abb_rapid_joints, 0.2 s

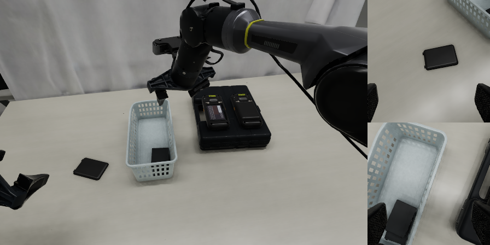R joints 29 115 -100 1 56 6, 435 -57 188, 36 21 -91, 39 -92 -5, 83. L joints 0 55 -22 -36 22 62, 252 254 172, 69 -20 -69, -46 -87 -20, 99. Camera -13 -37 516, 72 -6 -69, -9 -100 0
T_ROB_R: MoveAbsJ [29.0,115.2,-100.2,0.9,55.7,6.3], vmax, fine, tool0;
T_ROB_R: g_MoveTo 82.8;
T_ROB_L: MoveAbsJ [0.4,54.8,-21.9,-36.1,21.8,62.4], vmax, fine, tool0;
T_ROB_L: g_MoveTo 98.6;

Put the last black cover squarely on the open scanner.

T_ROB_R: MoveAbsJ [32.0,115.9,-100.2,3.6,52.2,1.7], vmax, fine, tool0;
T_ROB_R: g_MoveTo 83.4;
T_ROB_L: g_MoveTo 99.8;
